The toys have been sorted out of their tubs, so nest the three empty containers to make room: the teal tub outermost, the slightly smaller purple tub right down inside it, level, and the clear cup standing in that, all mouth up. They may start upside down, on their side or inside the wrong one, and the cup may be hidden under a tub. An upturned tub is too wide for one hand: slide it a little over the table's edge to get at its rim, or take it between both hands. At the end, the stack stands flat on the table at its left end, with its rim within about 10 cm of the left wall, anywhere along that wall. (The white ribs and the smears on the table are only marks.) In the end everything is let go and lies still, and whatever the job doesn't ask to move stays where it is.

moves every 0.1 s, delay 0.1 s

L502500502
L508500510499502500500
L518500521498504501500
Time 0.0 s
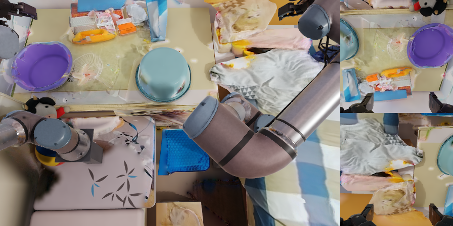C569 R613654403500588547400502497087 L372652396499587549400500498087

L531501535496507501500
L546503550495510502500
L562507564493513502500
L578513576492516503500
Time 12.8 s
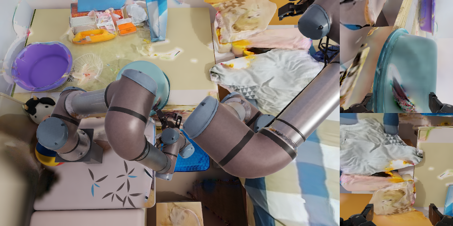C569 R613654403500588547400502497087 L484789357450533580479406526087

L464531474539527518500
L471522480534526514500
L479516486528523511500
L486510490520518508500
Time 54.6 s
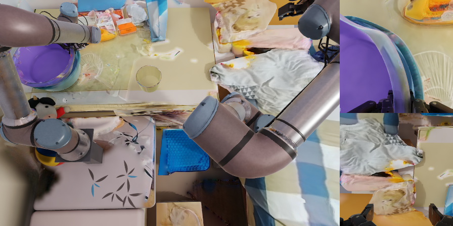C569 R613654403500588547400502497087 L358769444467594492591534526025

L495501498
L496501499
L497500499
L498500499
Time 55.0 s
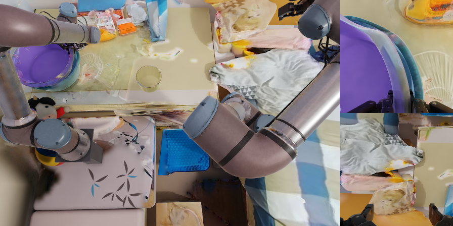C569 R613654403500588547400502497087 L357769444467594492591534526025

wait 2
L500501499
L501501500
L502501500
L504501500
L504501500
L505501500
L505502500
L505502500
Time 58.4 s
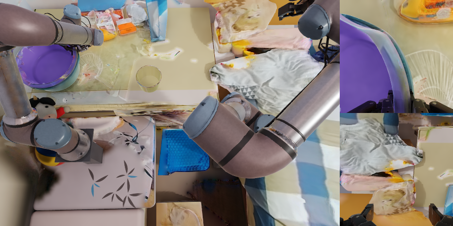C569 R613654403500588547400502497087 L361772444467594493590534526025

L501507500
L501507500
L501507500
L501506499
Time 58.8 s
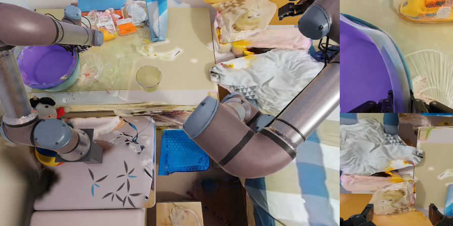C569 R613654403500588547400502497087 L361773444467594493590534526025

L501506499
L501505499
L501504499
L501503500
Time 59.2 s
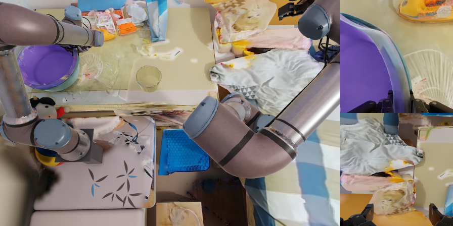C569 R613654403500588547400502497087 L361774444467594493590534526025

L501503500
L501503499
L500500500
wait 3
L500499500500500500528
L500498500500500500528
L500498500500500500528
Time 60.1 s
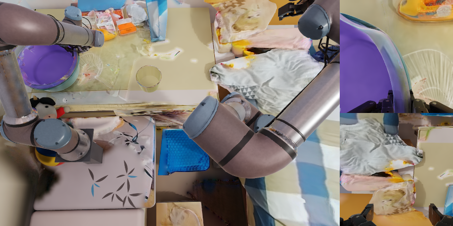C569 R613654403500588547400502497087 L361774444467594493590534526025

L500498500500500500528
L500497501501500500519
L500496501
L505486502
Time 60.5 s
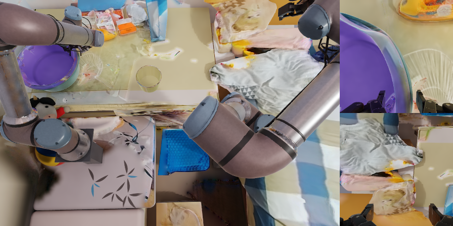C569 R613654403500588547400502497087 L361774444467594492590534526053

L509476502
L512467502
L515461503
L525453502
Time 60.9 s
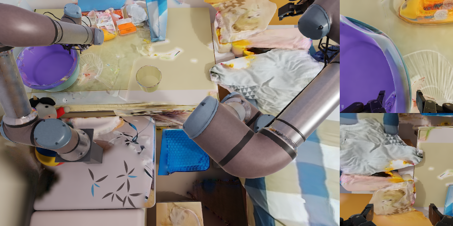C569 R613654403500588547400502497087 L362768444467594493590534526053

L534448501
L543443501
L548440500
L538454500
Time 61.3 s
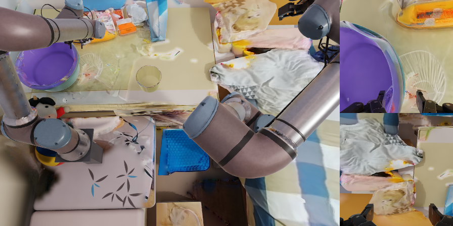C569 R613654403500588547400502497087 L371755445467594493590534526053

L527468499
L516482499
L508491500
L504496500
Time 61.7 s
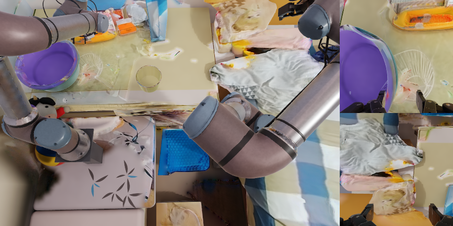C569 R613654403500588547400502497087 L377747445467594493590534526053

L502499500
hold
hold
hold
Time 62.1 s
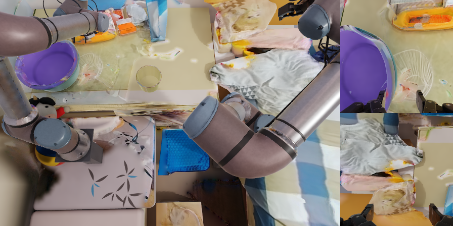C569 R613654403500588547400502497087 L377747445467594493590534526053

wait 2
L509503501500501500500
L536509502500504498500
L576518501500509496500
L621528496501514494500
L608525495501513495500
L639531484501517493500
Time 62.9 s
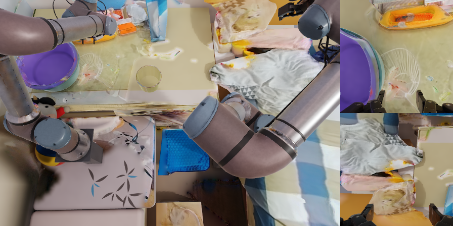C569 R613654403500588547400502497087 L397751446470595497593530519053

L605525484500513495500
L635532468500516493500
L604525472499512495500
L634532453499516493500
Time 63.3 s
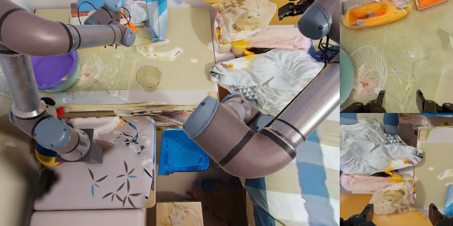C569 R613654403500588547400502497087 L422756444474597500596526509053

L602525461499513495500
L626531441498517494500
L595524452499513496500
L611528434498515495500
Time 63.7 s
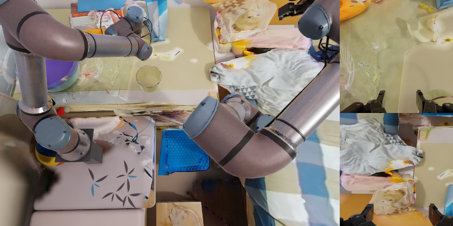C569 R613654403500588547400502497087 L451763435479598503598521497053

L614530422497516494500
L591524434497513495500
L583523433497513496500
L562518445498510497500
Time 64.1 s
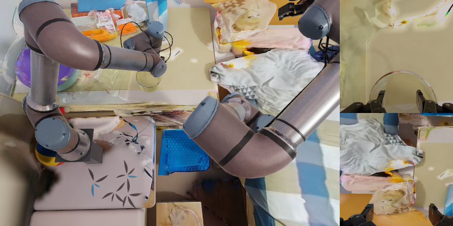C569 R613654403500588547400502497087 L479770419484599503597516484053

L542513461499507498500
L526509474499504499500
L513505486
L506503493
